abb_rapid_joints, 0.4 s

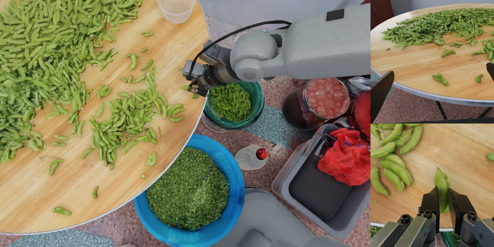R joints 70 44 -124 103 121 -30 6, 541 -225 806, 36 19 -91, 47 -89 0, 14. L joints 99 -64 -72 -133 -39 32 25, 418 351 906, 93 -21 -29, -22 -98 0, 100. Camera 356 -15 1517, 16 -16 -97, -70 -71 1
T_ROB_R: MoveAbsJ [70.4,44.4,-124.5,103.5,121.4,-29.7,5.8], vmax, fine, tool0;
T_ROB_R: g_MoveTo 14.3;
T_ROB_L: MoveAbsJ [99.1,-64.1,-71.9,-133.0,-38.5,31.9,25.1], vmax, fine, tool0;
T_ROB_L: g_MoveTo 100.4;

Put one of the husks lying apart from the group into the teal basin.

T_ROB_R: MoveAbsJ [75.0,43.3,-132.1,98.8,103.6,-29.3,-16.1], vmax, fine, tool0;
T_ROB_R: g_MoveTo 9.8;
